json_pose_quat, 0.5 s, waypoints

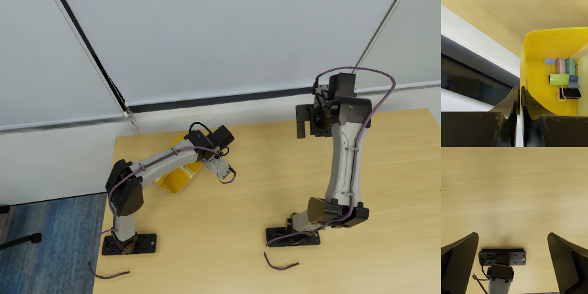R 268 -354 325, 48 -1 -88, 0 -100 1, 87. L 325 28 159, 43 4 -90, -66 70 -28, 4. Camera -153 -41 998, 50 -1 -87, -4 -100 -1
{"right": {"position": [0.268, -0.354, 0.325], "rotation": [0.004, 0.969, 0.002, 0.245], "gripper": 0.087}, "left": {"position": [0.325, 0.028, 0.159], "rotation": [0.209, -0.382, 0.898, -0.069], "gripper": 0.004}}

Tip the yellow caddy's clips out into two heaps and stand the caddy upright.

{"left": {"position": [0.315, -0.012, 0.120], "rotation": [0.339, -0.336, 0.878, 0.030], "gripper": 0.000}}
